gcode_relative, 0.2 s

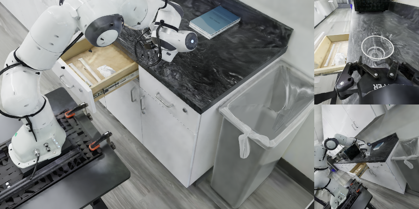R 647 139 32, 8 83 -55, 99 -11 -2, 87. Camera -106 -845 1008, 40 51 -76, 79 -62 0

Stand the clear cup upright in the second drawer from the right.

G91 G1 X0.6 Y0.1 Z0.3 A-0.2 B0.1 C0.0 S87.4
